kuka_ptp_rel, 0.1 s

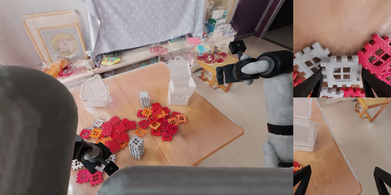R joints -3 23 10 -139 35 89 19, 546 -271 318, 73 -13 -68, 2 -98 21, 89. L joints -30 72 -77 -109 -41 9 -42, 289 267 18, -1 0 -100, -82 58 1, 56. Torso joints 700. Base. Camera 63 61 681, 69 1 -72, 2 -100 0

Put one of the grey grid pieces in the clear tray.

L: PTP_REL {A1 0.00, A2 0.00, A3 0.07, A4 0.07, A5 0.00, A6 0.00, A7 0.11}
L: GRIP(45.9)
